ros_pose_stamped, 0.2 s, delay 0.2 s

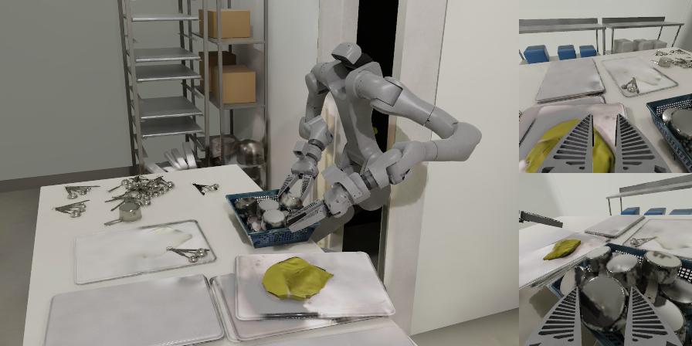R 276 129 115, 64 58 -50, 59 -79 -17, 83. L 409 450 176, 80 -26 -53, -31 -95 0, 39. Camera 969 1687 830, -32 -88 -34, -94 34 0
right_pose: {position: {x: 0.2762, y: 0.1287, z: 0.1151}, orientation: {x: -0.835, y: -0.232, z: -0.445, w: 0.224}}
right_gripper: {position: 0.0828}
left_pose: {position: {x: 0.4089, y: 0.4505, z: 0.1760}, orientation: {x: 0.865, y: -0.139, z: 0.477, w: 0.076}}
left_gripper: {position: 0.0394}

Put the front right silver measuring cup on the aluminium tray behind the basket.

right_pose: {position: {x: 0.2749, y: 0.1289, z: 0.1909}, orientation: {x: -0.835, y: -0.229, z: -0.446, w: 0.227}}
right_gripper: {position: 0.0424}
left_pose: {position: {x: 0.4090, y: 0.4503, z: 0.1761}, orientation: {x: 0.865, y: -0.139, z: 0.477, w: 0.076}}
left_gripper: {position: 0.0411}
